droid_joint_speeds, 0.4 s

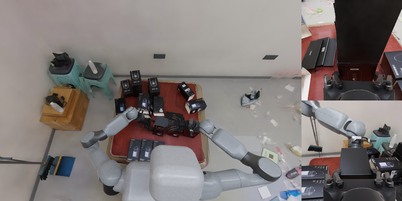R joints 52 11 -98 121 64 -6 -34, 396 -64 316, 21 85 -49, 98 -18 11, 67. L joints 12 -49 38 -87 -21 14 60, 420 -8 113, -13 -74 -66, -98 18 0, 74. Camera 10 46 1368, 48 0 -88, 5 -100 2

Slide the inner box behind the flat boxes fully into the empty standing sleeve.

[-0.05, 0.16, 0.00, -0.11, 0.10, -0.04, 0.01, 0.70, 0.00, 0.00, 0.00, 0.00, 0.00, 0.00, 0.00, 0.63]
